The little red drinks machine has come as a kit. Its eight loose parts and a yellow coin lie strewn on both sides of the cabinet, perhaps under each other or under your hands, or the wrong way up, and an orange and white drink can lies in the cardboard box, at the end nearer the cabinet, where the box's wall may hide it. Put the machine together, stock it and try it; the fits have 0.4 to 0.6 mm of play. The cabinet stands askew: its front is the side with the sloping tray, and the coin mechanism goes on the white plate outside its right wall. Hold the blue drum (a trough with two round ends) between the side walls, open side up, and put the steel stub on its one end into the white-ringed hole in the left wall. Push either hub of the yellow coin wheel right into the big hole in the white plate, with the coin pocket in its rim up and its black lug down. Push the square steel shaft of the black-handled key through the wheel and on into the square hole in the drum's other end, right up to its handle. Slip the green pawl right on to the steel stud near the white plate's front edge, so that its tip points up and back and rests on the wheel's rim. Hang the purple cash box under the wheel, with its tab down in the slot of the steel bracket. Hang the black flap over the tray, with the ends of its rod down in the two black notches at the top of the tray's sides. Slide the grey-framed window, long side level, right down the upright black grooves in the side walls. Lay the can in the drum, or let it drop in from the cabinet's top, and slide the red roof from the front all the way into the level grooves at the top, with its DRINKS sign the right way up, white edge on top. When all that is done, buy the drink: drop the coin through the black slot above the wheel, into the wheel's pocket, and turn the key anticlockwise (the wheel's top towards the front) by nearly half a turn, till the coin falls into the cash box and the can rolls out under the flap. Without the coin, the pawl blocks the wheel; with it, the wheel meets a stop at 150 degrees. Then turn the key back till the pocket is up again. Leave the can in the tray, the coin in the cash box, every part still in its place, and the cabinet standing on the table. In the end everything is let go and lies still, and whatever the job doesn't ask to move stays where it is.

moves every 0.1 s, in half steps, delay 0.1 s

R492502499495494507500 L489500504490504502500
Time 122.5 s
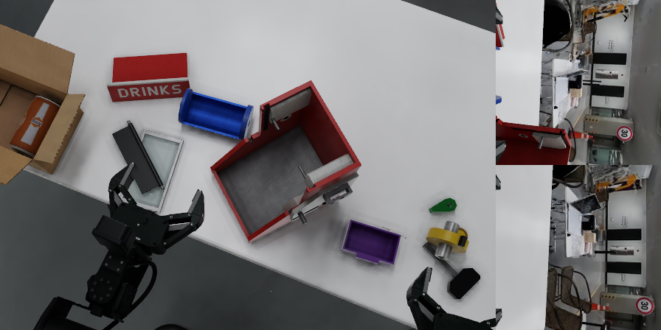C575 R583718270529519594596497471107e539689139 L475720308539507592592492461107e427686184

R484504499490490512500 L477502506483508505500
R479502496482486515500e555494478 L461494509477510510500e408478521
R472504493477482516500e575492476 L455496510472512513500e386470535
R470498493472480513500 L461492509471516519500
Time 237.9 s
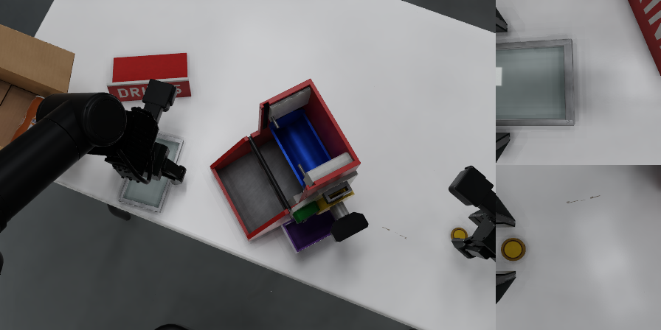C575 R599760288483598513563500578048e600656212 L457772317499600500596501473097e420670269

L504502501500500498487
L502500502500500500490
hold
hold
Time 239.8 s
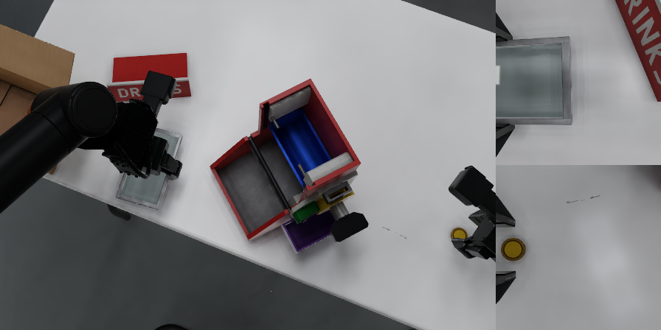C575 R599760288483598513563500578048e600656212 L458764317500600500596500473080e415667269

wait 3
L504486501501498492490
L510474500503494481490
L518460501503492473490
L522452498505490469490
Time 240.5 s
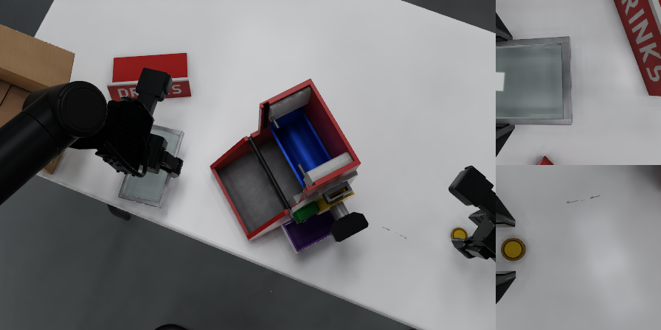C575 R599760288483598513563500578048e600656212 L460760317509600501597491476080e411666268

L532446498506490466490
L534446496504492467490
L540446495504492465490
L540444497506490464490
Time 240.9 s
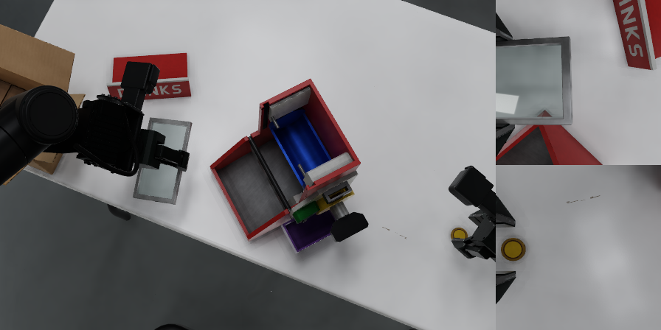C575 R599760288483598513563500578048e600656212 L468749317534594505593468481080e402663263

L541444493504490465490
L543444490504490467490
L545444492504490467490
L547444492504490465490
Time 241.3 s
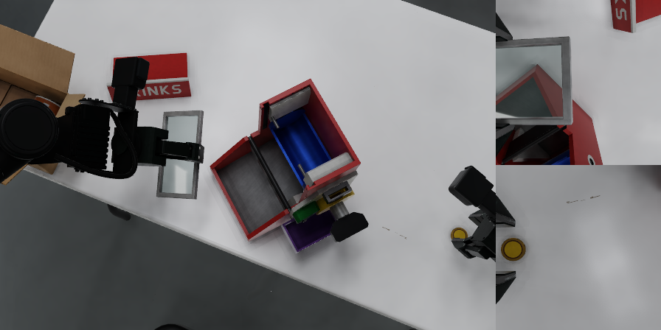C575 R599760288483598513563500578048e600656212 L479735316559580513581443486080e395660258

L547444492504490465490
L547444490504490465490e486510468
L547444488504490465490e490516465
L549444487502488465490
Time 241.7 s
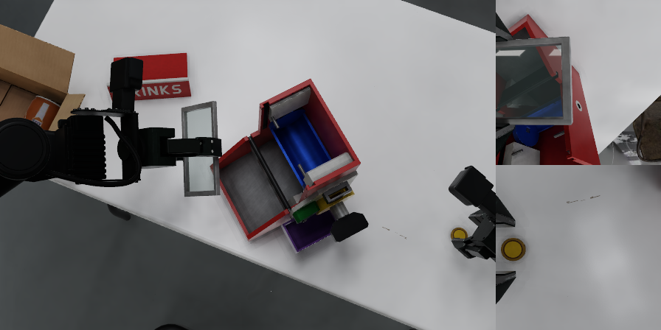C575 R599760288483598513563500578048e600656212 L487725315574565519567427489080e391661253

L549444487502488465490
L547446488502488463490
L545448488502488463490
L545448488500486464490
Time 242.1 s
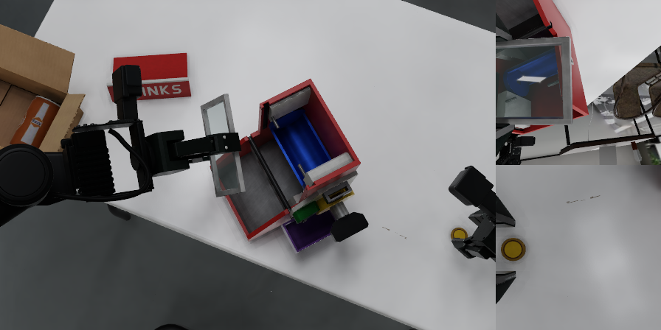C575 R599760288483598513563500578048e600656212 L498712313587541528544411492080e391665246

L545448490500486465490
L545450492500486464490
L546456494500484464490
L544460494498484466490
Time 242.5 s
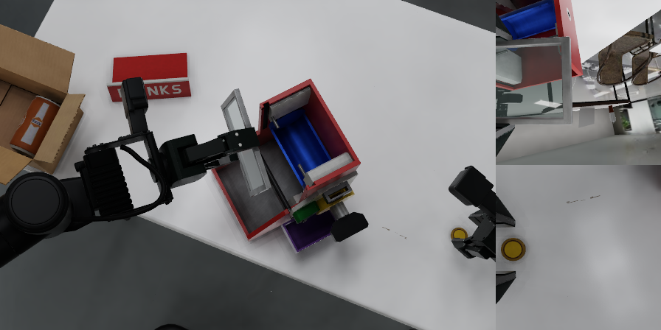C575 R599760288483598513563500578048e600656212 L506703312591521536525403495080e394671240

L544468496494484467490
L541478501494484469490
L527490501496490480490
L521500506497496492490
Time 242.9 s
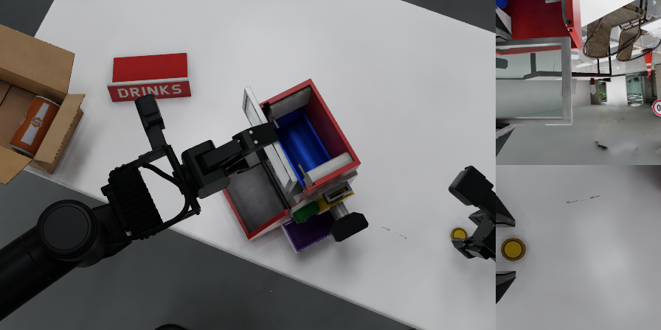C575 R599760288483598513563500578048e600656212 L513697312589503545504400499080e401680234

L521504513499496496490
L522506510e528520499
L518504509
L514502508499498496490
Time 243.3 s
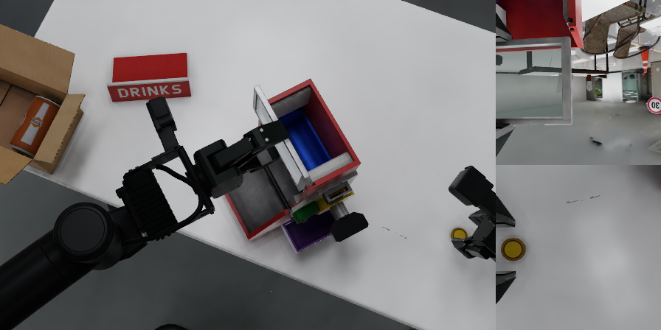C575 R599760288483598513563500578048e600656212 L517698314588501547501400500080e406683234

L512502508
L513506506
L514504508
L513504506
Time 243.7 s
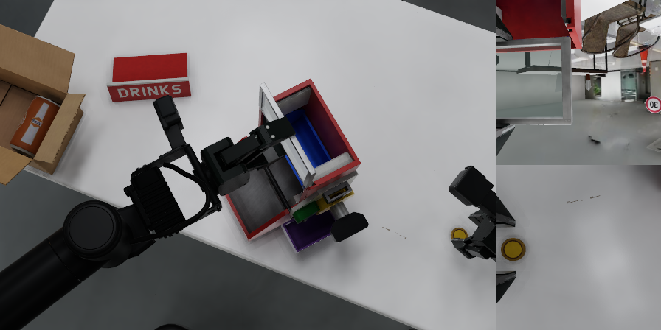C575 R599760288483598513563500578048e600656212 L519700315588500548500400500080e409685234

L509500503
L504500501
hold
hold
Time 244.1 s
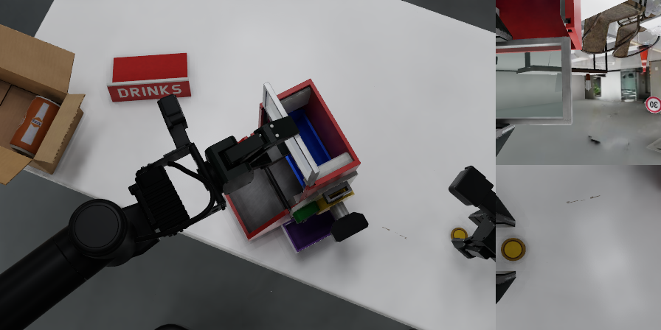C575 R599760288483598513563500578048e600656212 L520700315588500548500400500080e410685235

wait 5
L500500500498500500490
L500502502496502499490
L498504502496502499490
L499504504496500499490
L498506502
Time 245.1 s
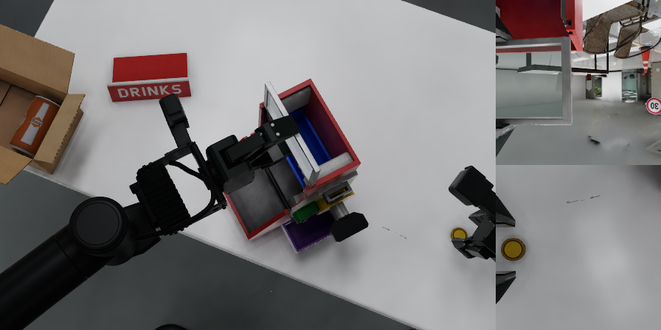C575 R599760288483598513563500578048e600656212 L521700316588500547499400502080e410685235

L500506500
L500508500
L500508498
L500508500
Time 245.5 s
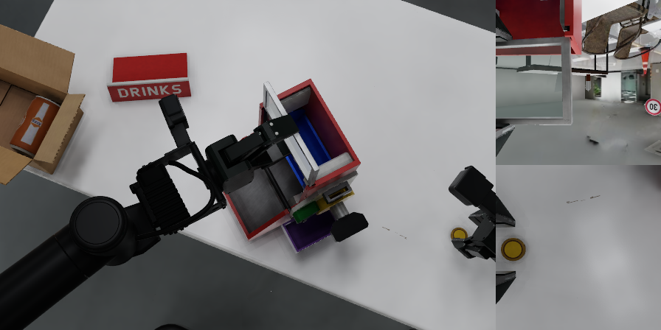C575 R599760288483598513563500578048e600656212 L520701316588500548499400503080e410685235

L500508500
L498508502
L497506505
L498504502
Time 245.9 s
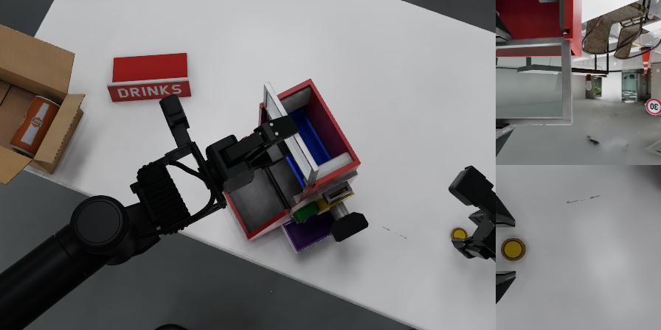C575 R599760288483598513563500578048e600656212 L520702316588500547499400503080e410685235

L498504502502500502490
L498506500
L496506501505500503490
L498506500
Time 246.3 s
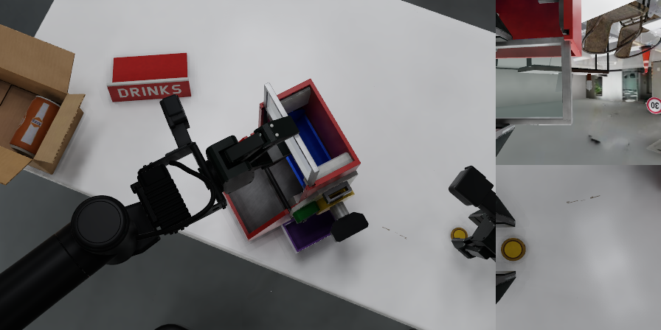C575 R599760288483598513563500578048e600656212 L521702316588500547499400501080e411685235

L500506500
L500506500
hold
hold
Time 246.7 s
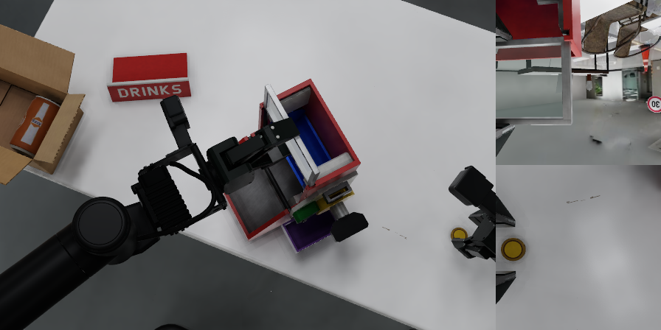C575 R599760288483598513563500578048e600656212 L521703316588500547500400499080e411686235

hold
L500510500
L500518500
L500528500
L500534500
L500540500
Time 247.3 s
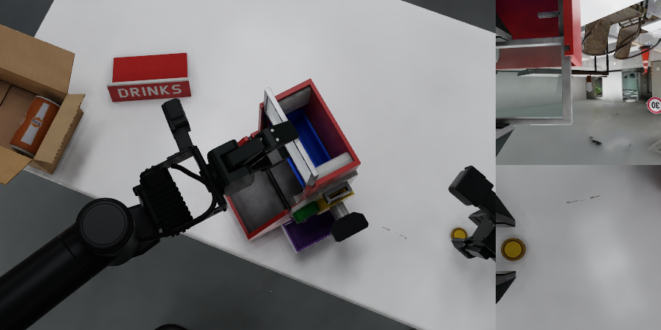C575 R599760288483598513563500578048e600656212 L521708316588500547500400500080e412686236

L500540500
L500542500
L500542500
L500540500
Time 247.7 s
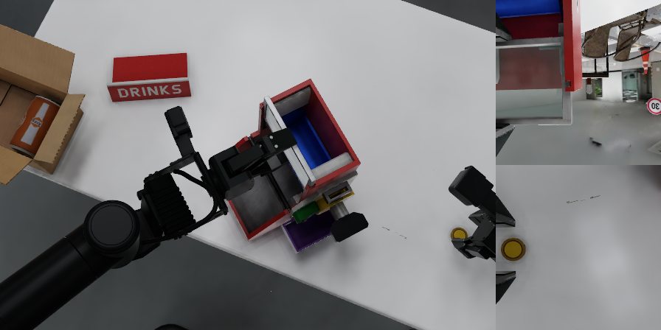C575 R599760288483598513563500578048e600656212 L521715316588500547500400500080e414687236

L500540500
L500524500
L500522500
L500522500
